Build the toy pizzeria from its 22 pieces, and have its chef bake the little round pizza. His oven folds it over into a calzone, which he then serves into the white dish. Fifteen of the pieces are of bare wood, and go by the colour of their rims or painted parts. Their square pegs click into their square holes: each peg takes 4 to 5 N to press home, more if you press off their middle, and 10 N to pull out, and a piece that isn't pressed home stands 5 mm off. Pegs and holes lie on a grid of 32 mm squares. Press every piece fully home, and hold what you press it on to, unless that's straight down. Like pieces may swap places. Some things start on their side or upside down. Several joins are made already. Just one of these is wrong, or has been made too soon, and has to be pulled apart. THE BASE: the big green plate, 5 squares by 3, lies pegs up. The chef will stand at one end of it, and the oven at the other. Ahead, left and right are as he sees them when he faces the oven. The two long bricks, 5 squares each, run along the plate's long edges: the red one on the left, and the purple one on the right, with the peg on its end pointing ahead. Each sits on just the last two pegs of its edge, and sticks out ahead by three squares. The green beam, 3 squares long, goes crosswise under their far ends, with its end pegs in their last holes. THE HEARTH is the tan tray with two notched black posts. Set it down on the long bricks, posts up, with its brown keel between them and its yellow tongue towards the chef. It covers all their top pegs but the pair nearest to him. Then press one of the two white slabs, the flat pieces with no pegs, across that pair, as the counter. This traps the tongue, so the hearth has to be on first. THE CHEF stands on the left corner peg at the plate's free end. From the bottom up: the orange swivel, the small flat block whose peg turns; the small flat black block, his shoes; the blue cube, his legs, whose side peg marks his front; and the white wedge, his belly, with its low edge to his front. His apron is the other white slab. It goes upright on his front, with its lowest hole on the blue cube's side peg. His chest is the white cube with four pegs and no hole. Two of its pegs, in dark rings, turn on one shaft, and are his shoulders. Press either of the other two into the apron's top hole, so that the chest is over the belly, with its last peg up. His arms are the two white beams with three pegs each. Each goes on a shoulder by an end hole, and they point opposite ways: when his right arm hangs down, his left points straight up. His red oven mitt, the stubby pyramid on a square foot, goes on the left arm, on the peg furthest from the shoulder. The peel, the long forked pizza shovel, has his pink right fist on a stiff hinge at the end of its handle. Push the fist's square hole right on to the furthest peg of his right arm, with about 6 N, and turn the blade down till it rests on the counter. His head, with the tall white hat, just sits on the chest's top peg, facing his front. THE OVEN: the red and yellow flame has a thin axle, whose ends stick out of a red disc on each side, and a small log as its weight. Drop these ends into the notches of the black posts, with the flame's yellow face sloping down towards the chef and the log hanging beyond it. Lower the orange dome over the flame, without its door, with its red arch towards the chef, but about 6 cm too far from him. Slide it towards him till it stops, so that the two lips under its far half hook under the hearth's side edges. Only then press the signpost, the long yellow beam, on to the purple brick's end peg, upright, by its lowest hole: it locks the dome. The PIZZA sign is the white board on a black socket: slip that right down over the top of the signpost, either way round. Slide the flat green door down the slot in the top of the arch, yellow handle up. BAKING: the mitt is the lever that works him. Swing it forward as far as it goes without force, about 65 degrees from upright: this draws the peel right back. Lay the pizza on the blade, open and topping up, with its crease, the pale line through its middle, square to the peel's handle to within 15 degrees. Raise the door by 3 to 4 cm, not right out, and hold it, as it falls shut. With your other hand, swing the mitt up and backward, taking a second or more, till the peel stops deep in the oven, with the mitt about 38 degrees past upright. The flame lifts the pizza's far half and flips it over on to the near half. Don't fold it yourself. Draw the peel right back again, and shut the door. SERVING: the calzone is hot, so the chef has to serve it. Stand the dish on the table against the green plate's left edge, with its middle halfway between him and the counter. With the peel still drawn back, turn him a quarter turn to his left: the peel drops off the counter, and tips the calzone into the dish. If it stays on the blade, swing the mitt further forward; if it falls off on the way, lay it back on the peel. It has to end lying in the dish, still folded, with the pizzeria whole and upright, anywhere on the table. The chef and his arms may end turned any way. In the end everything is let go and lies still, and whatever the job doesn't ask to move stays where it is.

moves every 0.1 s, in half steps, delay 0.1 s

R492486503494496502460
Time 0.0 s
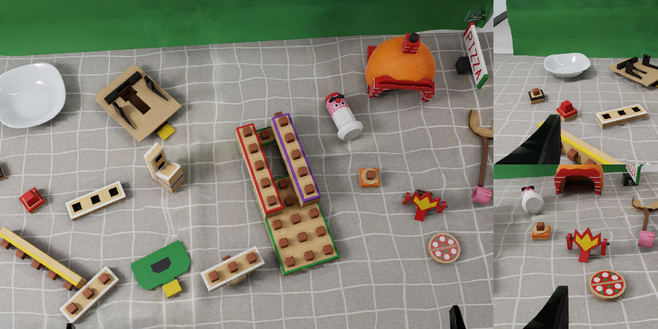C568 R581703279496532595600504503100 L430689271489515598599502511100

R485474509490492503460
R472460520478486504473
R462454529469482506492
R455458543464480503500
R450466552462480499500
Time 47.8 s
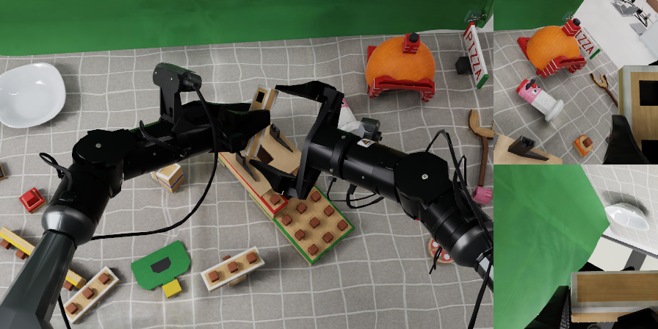C568 R505680337427543553468547418099 L503678341583531546555439442031

R489506511
R489506511
R493506510
R495504508
R495504508
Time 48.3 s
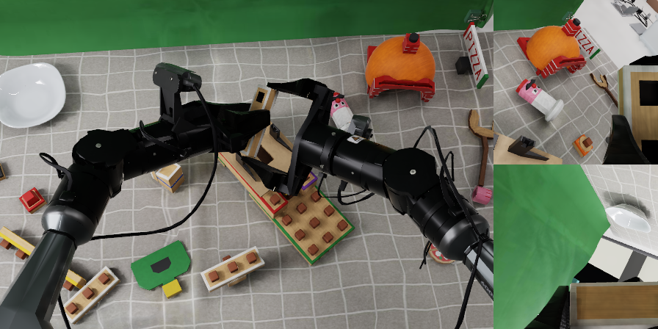C568 R503681339427543553467547418099 L503678341583531546555439442031

R496502506
R498500504
R500500504502502498482
R502500502502502498482
R502500500502502498487
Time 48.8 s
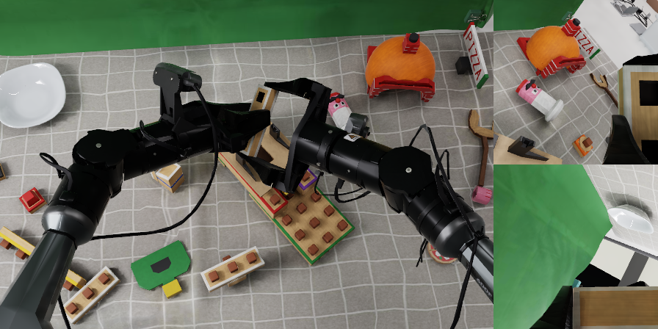C568 R502681340427543554467547418095 L503678341583531546555439442031

R502502500502500498487
R500502500500500498487
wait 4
L500502500500500500528
L500502500500500500528
L500502500500500500518
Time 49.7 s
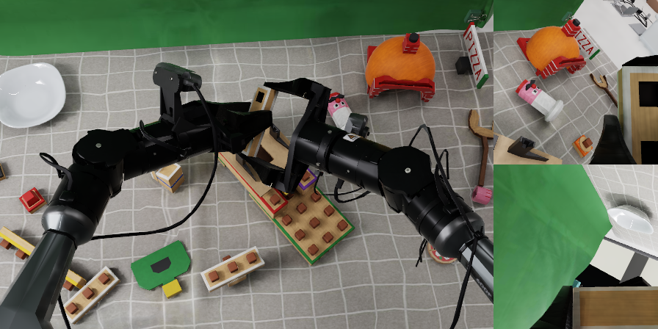C568 R502682340428543554467547418095 L503678341583531546555439442048

hold
hold
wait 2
R504504494505498492490 L483496491
R507510488509496487490 L465490481
R510518479514492475490 L445488462500500506500
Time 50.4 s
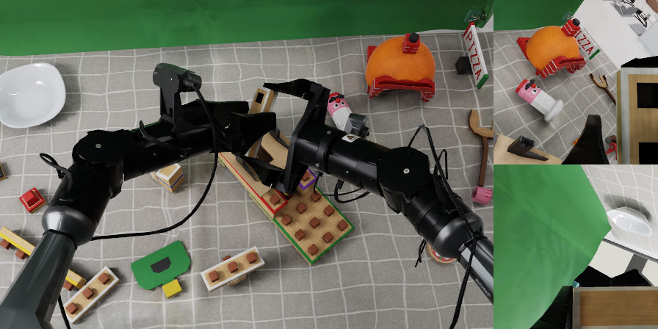C568 R502682340428544554468549419095 L502678340583531546555439443057

R512524467520488467490 L432484449501498512500
R513518465522486468490 L430492439501496520500
R514514469520488469490 L433502433498494526500
R514510473520490473490 L435510433496494528500
R514510475520490473490 L435514435498492528500
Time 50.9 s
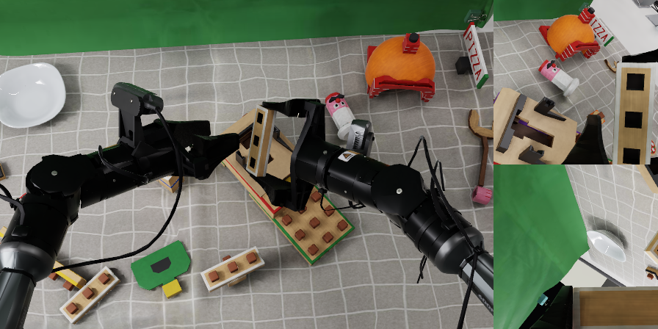C568 R504687334434552554488564424095 L488676329577541549564446445057

R514508475520488475490 L432518437498488528500
R514508475520488475490 L430520439498486528500
R514506477520488475490 L430522441500486528500
R514504477520488475490 L428524441500484528500
R514504477522486476490 L430526441500484528500
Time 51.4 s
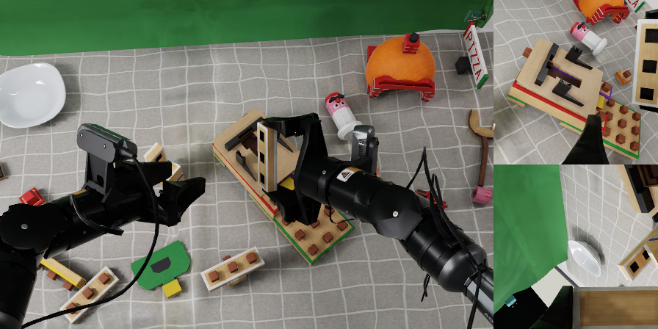C568 R506690330439556556503572431095 L477679317567553553575457449057

R514502477522486478490 L430528441500484528500
R514502479522486476490 L430528441500484528500
R514500479522486476490 L430530443500484526500
R514500479522486478490 L430532443502482526500
R512498479522488480490 L430534443502482528500
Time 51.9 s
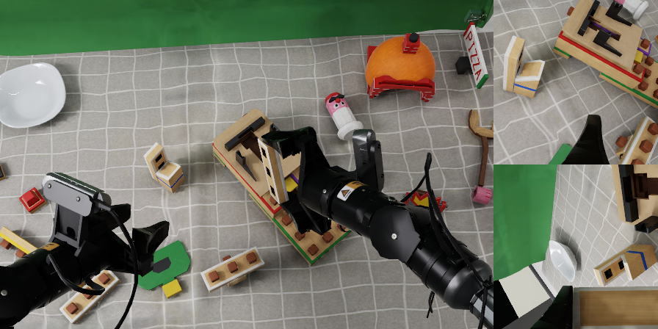C568 R509691326443558557524579444095 L463685303550564559586473457057

R512498479524486480490 L430532443502482528500
R511496481524486478490 L430534443504480528500
R511496481524484478490 L430536443504480526500
R509494481524484480490 L436534447504482526500
R510494477528482478490 L441530456504484524500
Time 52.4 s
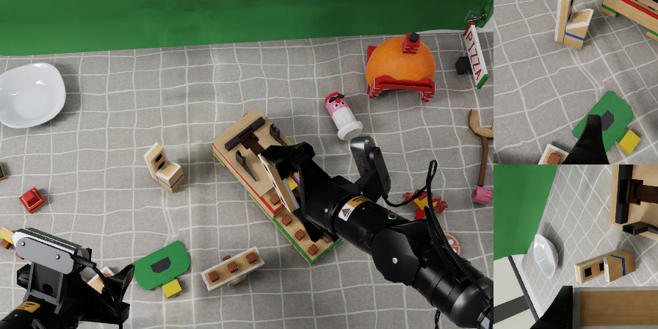C568 R510692323445558559539581457095 L452691291533570564593489465057

R508494475532480474490 L447528460504484522500
R508492473534476472490 L462518475503488514500
R506490472534476472490 L475508490503492508500
R505492480536476473490 L486500499502494504500
R505496486538476473490 L490500501
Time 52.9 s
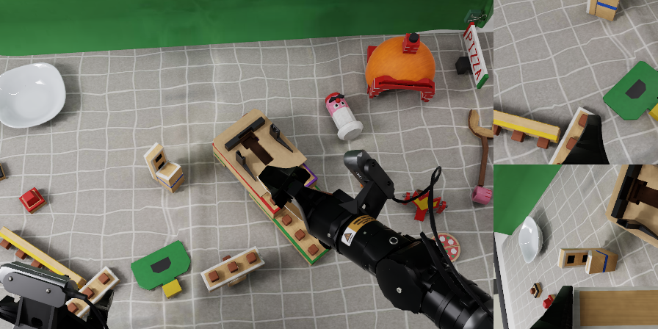C568 R511692317445556562560578482095 L445695285522572566596498471057

R506500498540478473490 L490500501
R506504506540478473490 L492498501
R505508518540480473490 L492498501
R504516526540480473490 L492498501
R505528534540482471490 L492498501
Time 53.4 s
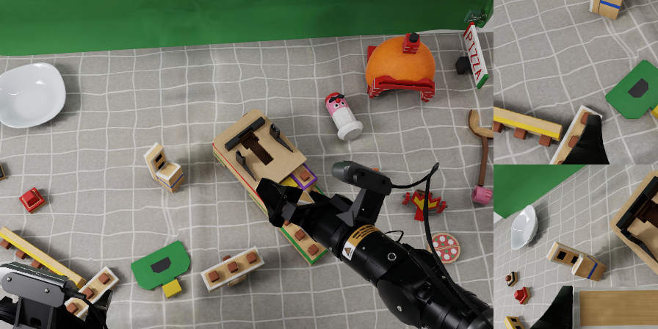C568 R512693319445549568574567512095 L445695285521572566596498472057

R507532537540484471490 L492498501
R507532537540484471490 L492498501
R509530535540484471490 L492498501
R508530531540482471490 L492498501
R508530527538482471490 L494498502
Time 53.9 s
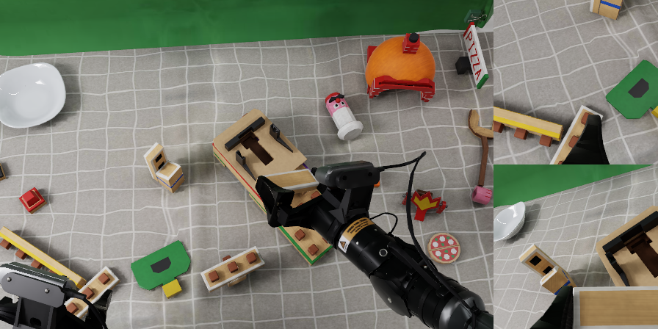C568 R513700327445540573582545536095 L445695285520572566596499472057

R507532521538482471490 L494500502
R507532519538482473490
R507532515540482473490
R507530513540480473490
R506530506538482475490
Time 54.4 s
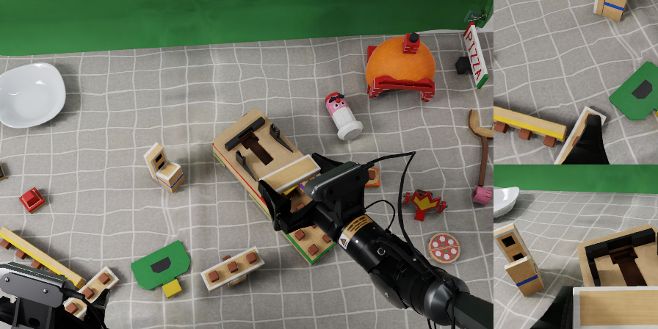C568 R514706331442532575582518555095 L444695285519572567596500472057

R506528502534484478490
R504520500523488486490
R504518498513494491490
R504518498506498496490
R504520496
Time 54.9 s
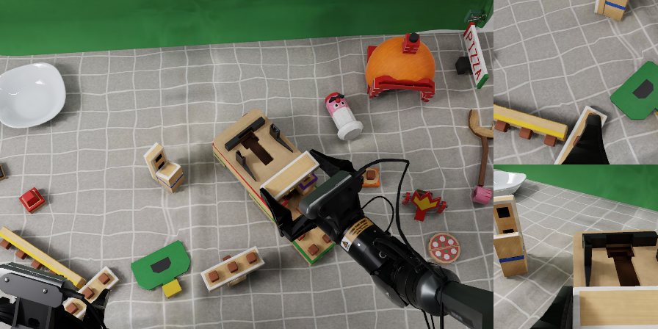C568 R514711332439526575578501563095 L444695285519572567596500473057

R504520496
R506520498
R506520498
R506514498
R506508498
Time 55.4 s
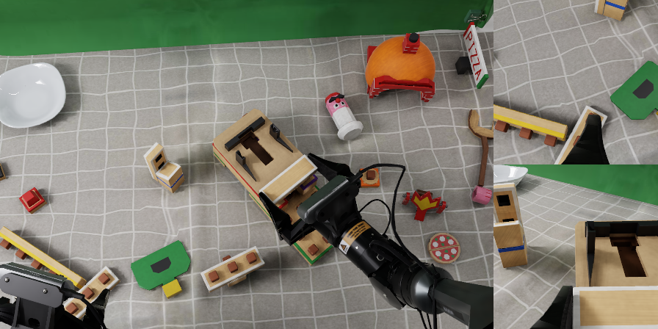C568 R513714332438526574577501564095 L444695285519572567596500473057

R506504498
R506504498
R506504498
R506502498
R506502498
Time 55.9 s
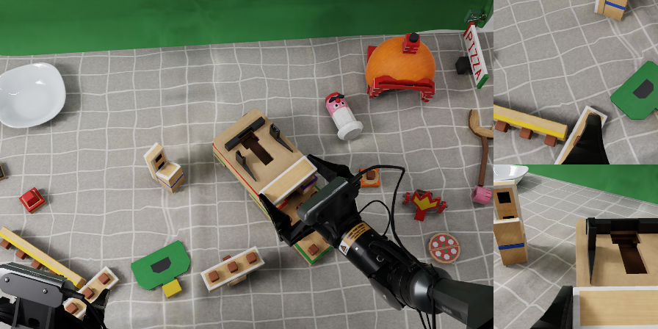C568 R514715331438526574577500564095 L444695285519572567596500473057

R506502498
R506502500
R506502500
R506500500
R506502500
R506502500
R506502500
R506502500
R506502500
R508504501
R506502502
R504502502
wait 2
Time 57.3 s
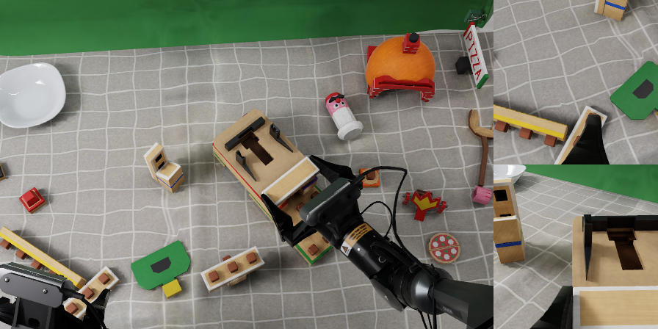C568 R515715331439526575577500563095 L444695285519572567596500473057

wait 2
R502500498
R504502496
R504504496
R502506498
R500506498
R498508498
R498506502
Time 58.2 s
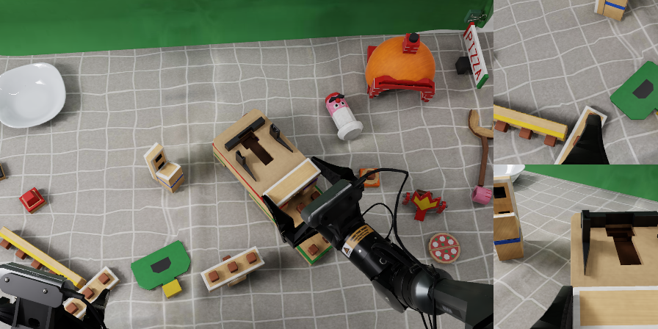C568 R515716331439526575578500563095 L444695285519572567596500473057

R496504504
R496504504
R496504504
R498506502498500500490
R498510500496500498490
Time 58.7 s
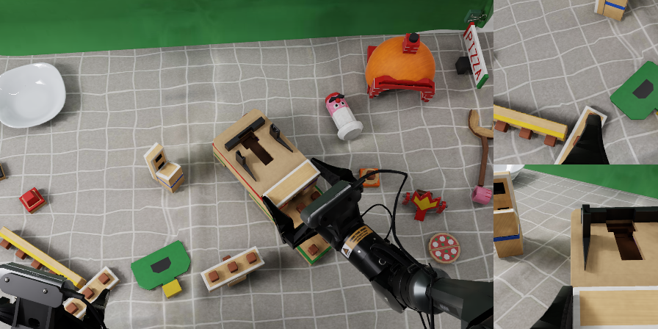C568 R515717331439526575578501563095 L444695285519572567596500473057

R498510500
R500510500
R498506500
R498502502
hold
R498504500
hold
R498504500
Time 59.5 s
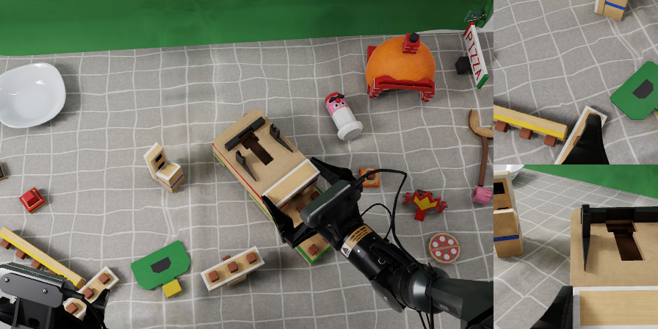C568 R515717331439526575578501563095 L444695285519572567596500473057

hold
hold
hold
hold
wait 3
R500496500
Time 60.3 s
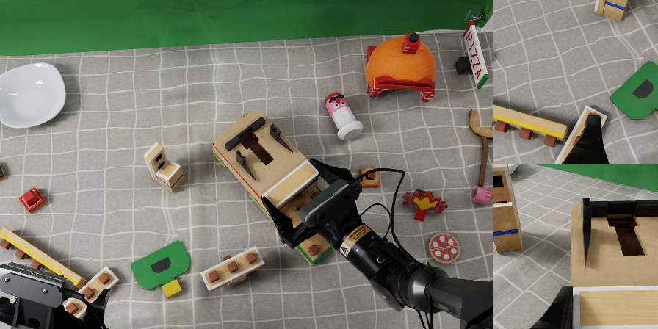C568 R515718331439529574578500563095 L444695285519572567596500473057

R500496500
R502520496498500498490
R506544494494500496490
R509554493490500493490
R509564489487500491490
R513576485481500487490
R515586481477500484490
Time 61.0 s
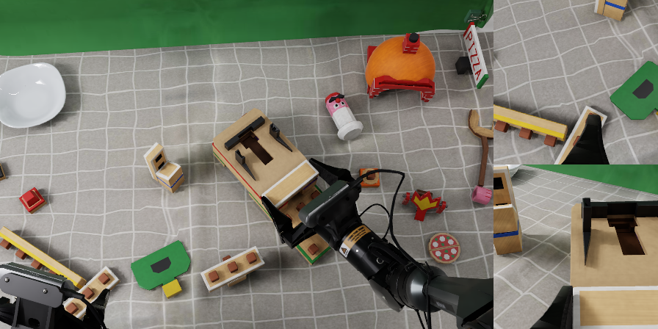C568 R515719332439527575578501563095 L444695285519572567596500473057

R516594479475500482490
R518602477473500480490
R518598477473500480490
R518592477475500482490
R518592477475500482490
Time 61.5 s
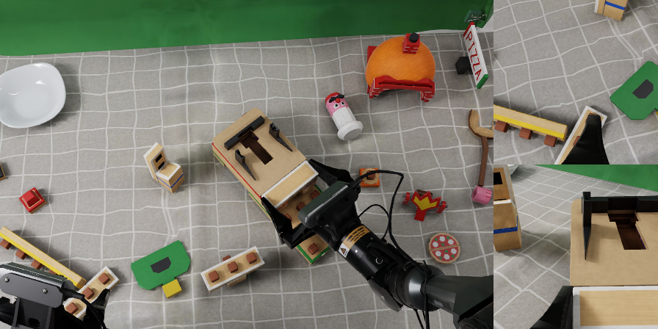C568 R515720332439527574577501563095 L444695285519572567596500473057

R518592477475500482490
R513560485483500487490
R509528491492500493490
R504508494496500498490
R502488500502500500490
R502490498
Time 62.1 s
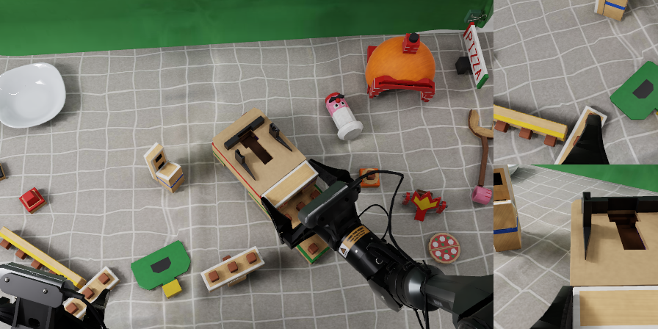C568 R515720332439527574577501563095 L444695285519572567596500473057

R502488498
R502494498
R500498498
hold
hold
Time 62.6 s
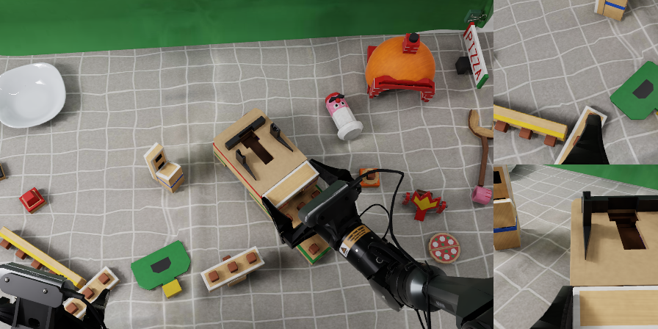C568 R515720332439528574578501563095 L444695285519572567596500473057

hold
hold
R500498498502500502514
R500498500502500502505
hold
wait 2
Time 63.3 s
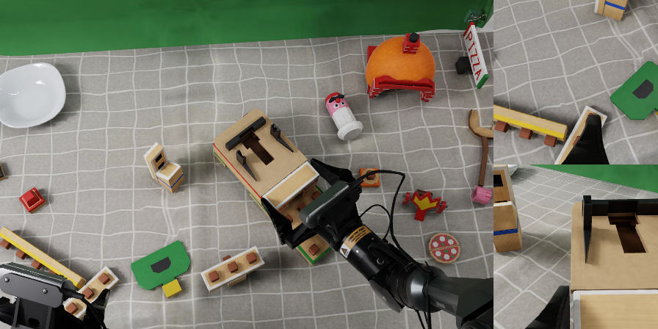C568 R515719331439527575578501563099 L444695285519572567596500473057

hold
R513496483
R526492468
R545476465502508496500
R556460472506514494500
R571448483509528491500
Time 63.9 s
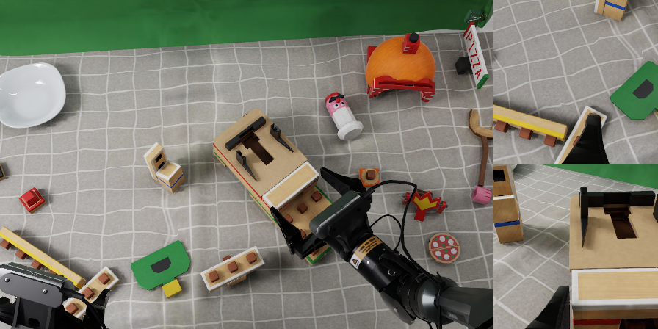C568 R519717327441528576579500562099 L444695285519572567596500473057

R585446492507538486500
R589454488503542486500
R586466478497540488500
R570480477495532492500
R566488469490528493500
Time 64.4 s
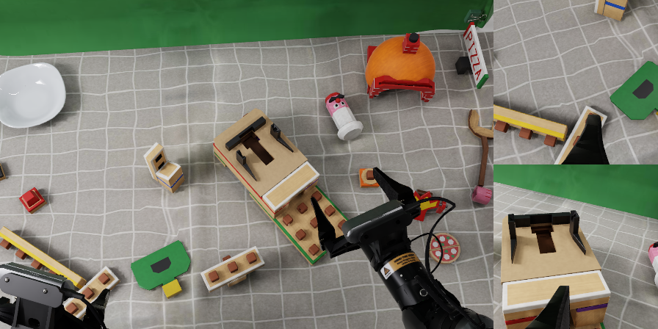C568 R538706324467527590593491537099 L444695285519572567596500473057

R569492461488528495500
R557496464488522497500
R561508464482526499470
R567516461478528500470
R548516469480520501484
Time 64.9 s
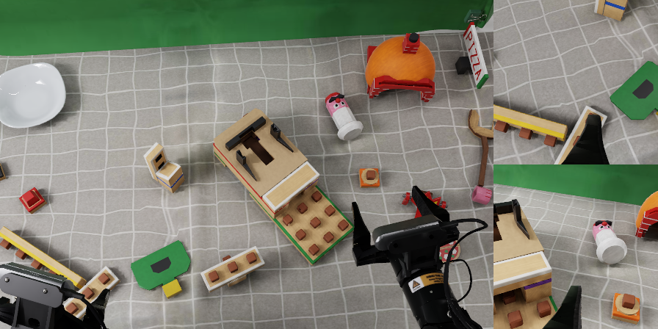C568 R551703317485534593598492518071 L444695285519572567596500473057

R546526479478522502500
R547532485474526502500
R550538502470532504500
R547538517469534506500
R540540529469534508500
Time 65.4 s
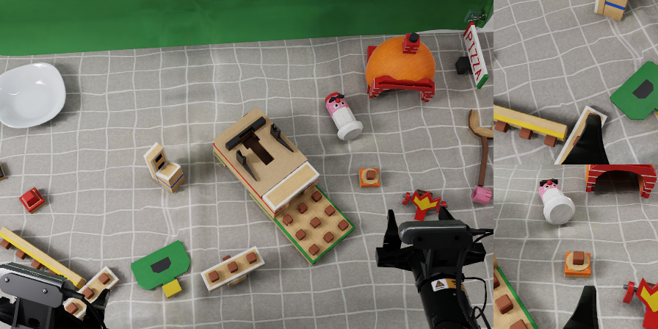C568 R563709316504549587600496497070 L444695285519572567596500473057

R534546531469532508500
R520538524475522508500
R513534519479516509500
R509530519483514509500
R507528519485512509500
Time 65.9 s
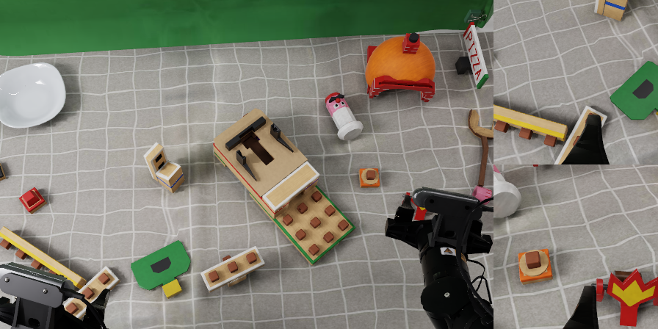C568 R570716321518562576598498478070 L444695285519572567596500473057

R503524516487508507500
R497520516492504505500
R493518516494500506500
R493516516
R493516516
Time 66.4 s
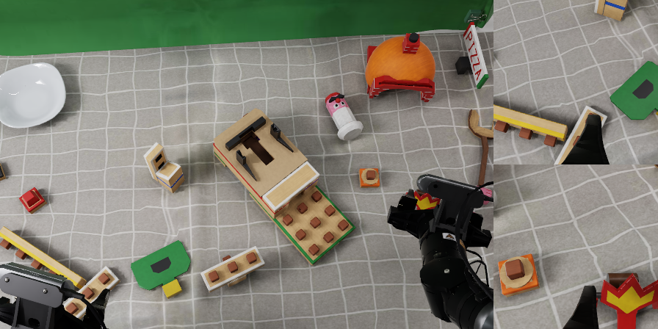C568 R572719324521567572596499473070 L444695285519572567596500473057

R493516518
R489510515
R487506511
R487502507
R488502505
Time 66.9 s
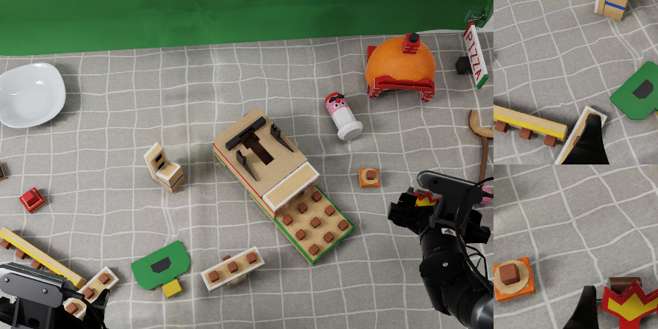C568 R572721325521567571596499473070 L444695285519572567596500473057

R488502505
R488502505
R488502505
R488502505
R488502505
R488502505
R488502505
R488502505
R492502505
R494502504
hold
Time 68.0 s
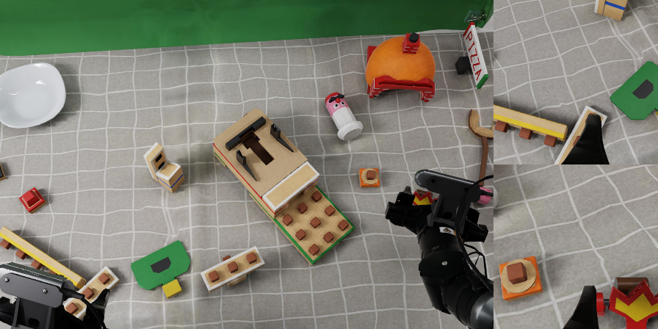C568 R571721326519568571597500474070 L444695285519572567596500473057

hold
hold
R501508508
R505514516
R505514516
R505512514502502500500
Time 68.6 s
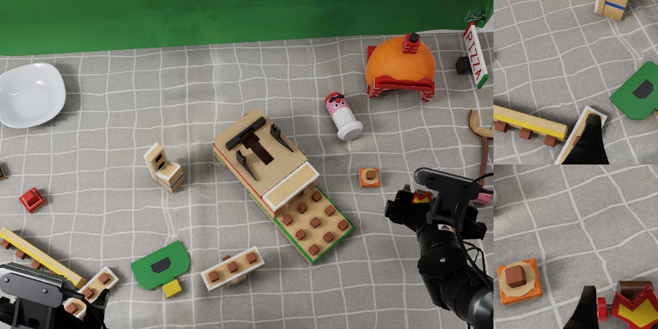C568 R571723328519568571597500474070 L444695285519572567596500473057

R505510514
R505510514
R507510515
R505506510
R505506508
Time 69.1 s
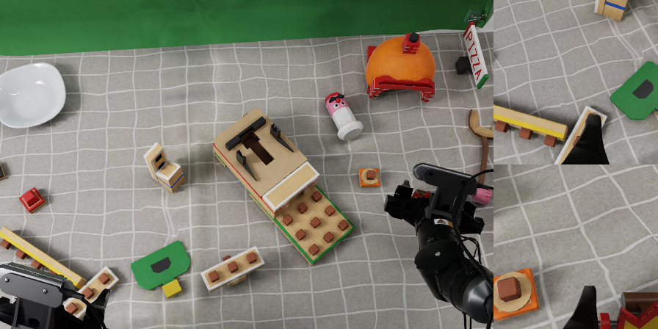C568 R572725330519568571596500474070 L444695285519572567596500473057

R503504508
R502504506
hold
hold
hold
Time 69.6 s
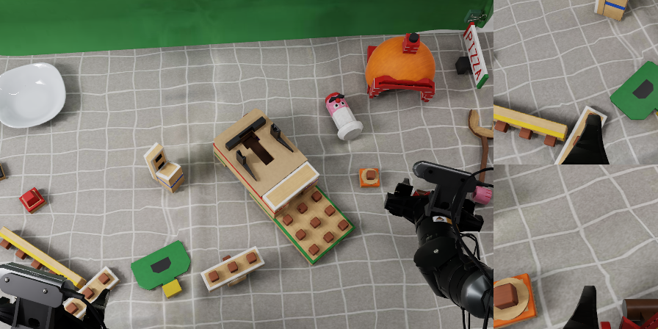C568 R572726331519567571596500473070 L444695285519572567596500473057

hold
R502498500500500500460
R502500500500500500460
R500500500500500498475
R500500498500500498487
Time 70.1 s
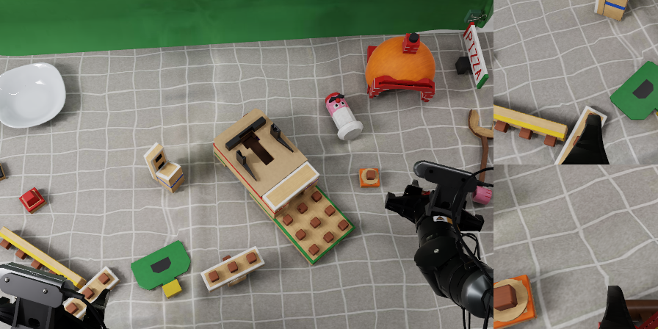C568 R573726331519567571596500473042 L444695285519572567596500473057

R500500498500500500487
R502500498500500500487
R502492498
R500484498
R500468498
R500452498
R500458500
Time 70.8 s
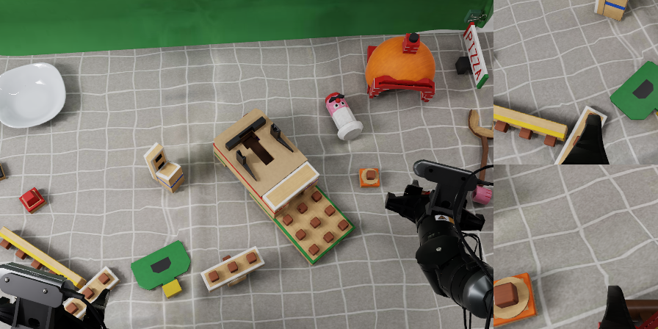C568 R573724331519568571596500474042 L444695285519572567596500473057

R500474500
R500486500
R500488500
R500488500
R500488500
R500486500
R500488500
R500488500
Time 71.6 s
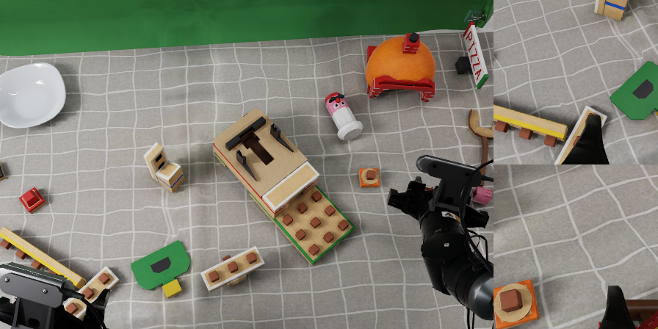C568 R573722331520568571596499474042 L444695285519572567596500473057

R500488500
R500488500
R500488500
R500490500
R500494500
hold
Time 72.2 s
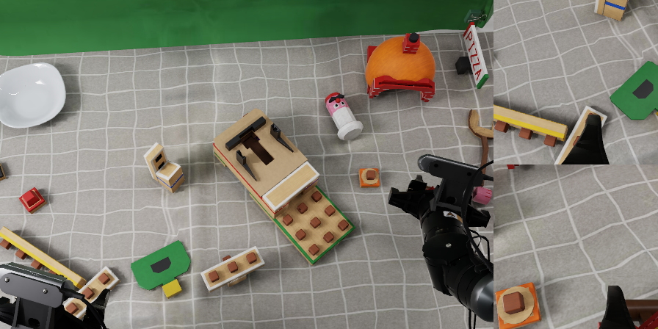C568 R573720331519567571596500474042 L444695285519572567596500473057

hold
hold
R483488511504494502490
R466480520508488505490
R444470528511480509490
R429462533513474511490
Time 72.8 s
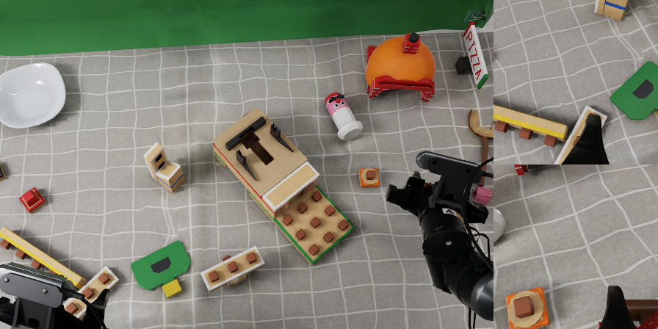C568 R570719333516566573597502476042 L444695285519572567596500473057

R430464531513474511490
R426462527513472511490
R422460522511472511490
R420462520509472511490
R419460516509470511490
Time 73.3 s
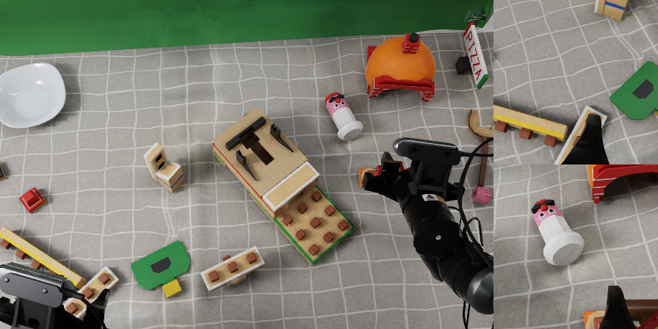C568 R555710339495560580599512496042 L444695285519572567596500473057

R415460510507468509490
R419464506507468509490
R417462504506466506490
R416464502504468506490
R420466500502468502490
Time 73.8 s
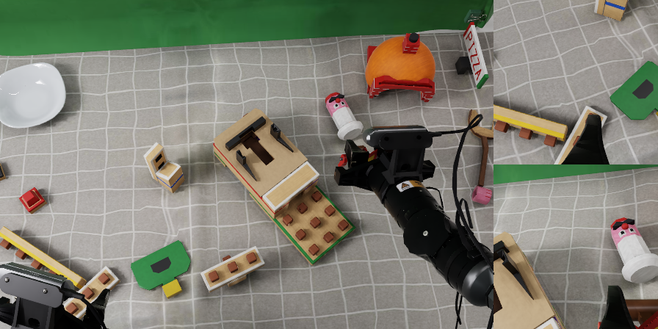C568 R539702342474555579597518519042 L444695285519572567596500473057

R418472500500468498490
R416480502498466496490
R421488504496470494490
R419496508497468490490
R415500512495468486490
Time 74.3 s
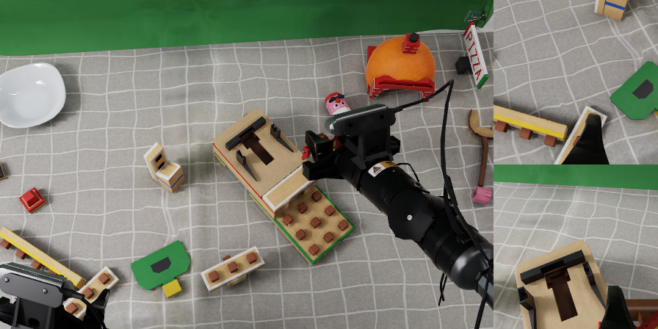C568 R523695343458555572590517540042 L444695285519572567596500473057

R423502510495472486490
R425508515495474482490
R426514521495474480490
R432516521495478480490
R443522518497482480490
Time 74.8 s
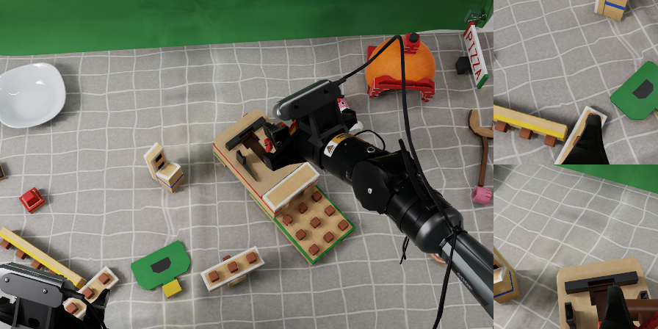C568 R507695347451562562582508557042 L444695285519572567596500473057

R453524517497486482490
R463524515497488484490
R471522512497492486490
R481524507499496492490
R488526503
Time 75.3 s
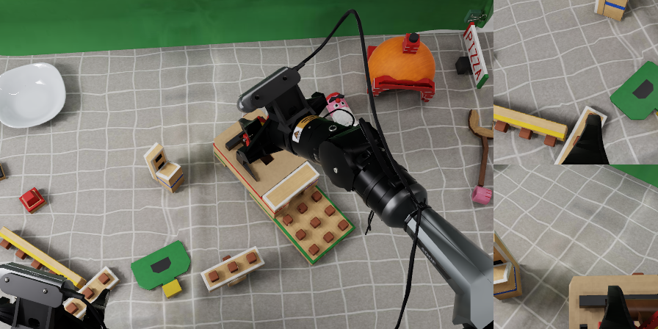C568 R501697350453567557577501563042 L444695285519572567596500473057

R492528501
R494528502
R494530502
R494530502
R494524502
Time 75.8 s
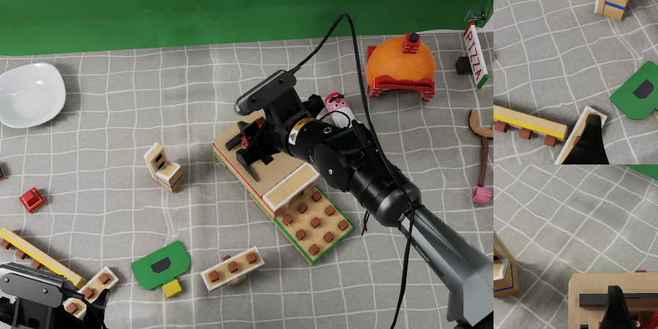C568 R501700350453568557578500563042 L444695285519572567596500473057

R492518499
R492514499
R492514499
R494514500
R494514500
R494512500
